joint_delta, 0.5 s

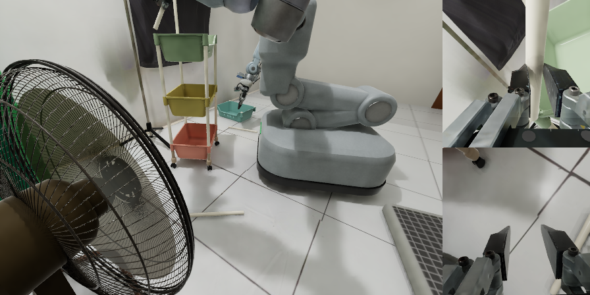R joints -57 -9 -41 112 87 -5 -14, 201 -353 207, 24 42 -88, 24 -90 -36, 31. L joints -5 -8 15 -100 -59 4 65, 463 191 758, 33 -90 -28, -85 -16 -50, 15. Camera 76 1033 657, 16 -85 -50, -98 -19 0

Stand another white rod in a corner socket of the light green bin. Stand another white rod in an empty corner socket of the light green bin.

R484641487381639347648499 L505483501492496508475485
